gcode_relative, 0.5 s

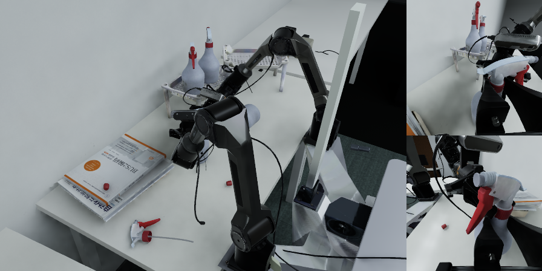R 341 1 120, 5 96 -28, 100 -5 -1, 35. L 339 11 150, 44 -88 -19, -89 -45 3, 30. Camera -174 795 834, 41 -67 -62, -85 -52 0

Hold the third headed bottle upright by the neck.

T1 G91 G1 X0.0 Y0.0 Z0.0 A0.0 B0.0 C0.0 S0.0
T2 G91 G1 X1.7 Y-0.3 Z0.2 A-0.2 B0.0 C-13.1 S23.9
